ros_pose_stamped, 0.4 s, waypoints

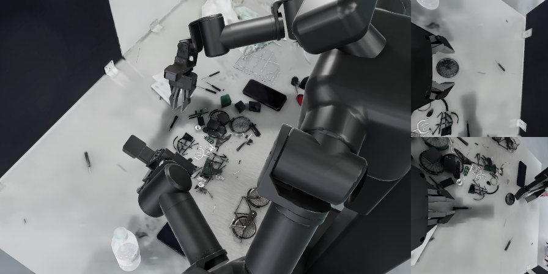R 471 -106 54, -6 50 -86, 99 10 -1, 24. L 411 187 66, 50 -1 -87, 0 -100 1, 75. Camera 28 559 1071, 25 -49 -84, -89 -46 0
right_pose: {position: {x: 0.4714, y: -0.1063, z: 0.0538}, orientation: {x: -0.648, y: -0.716, z: -0.171, w: 0.196}}
right_gripper: {position: 0.0244}
left_pose: {position: {x: 0.4108, y: 0.1870, z: 0.0661}, orientation: {x: 0.967, y: 0.001, z: 0.256, w: 0.004}}
left_gripper: {position: 0.0748}

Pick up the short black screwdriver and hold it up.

right_pose: {position: {x: 0.4748, y: -0.0782, z: 0.0268}, orientation: {x: -0.645, y: -0.719, z: -0.172, w: 0.196}}
right_gripper: {position: 0.0250}
left_pose: {position: {x: 0.4108, y: 0.1870, z: 0.0661}, orientation: {x: 0.967, y: 0.001, z: 0.256, w: 0.003}}
left_gripper: {position: 0.0754}
